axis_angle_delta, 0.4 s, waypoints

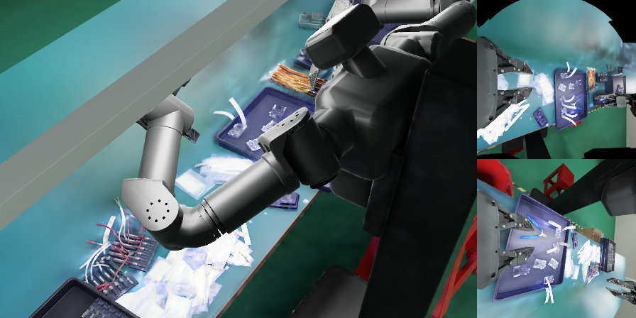R 301 -313 130, -22 66 -72, 94 33 1, 44. L 404 152 207, 5 -56 -83, -100 -9 0, 35. Camera -427 951 1253, 45 -55 -70, -77 -64 0

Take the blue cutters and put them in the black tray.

right position: 0.1 -0.2 0.6; rotation: -0.87 0.30 0.38 0.6; gripper: 4.5
left position: 0.0 0.0 0.0; gripper: 3.6
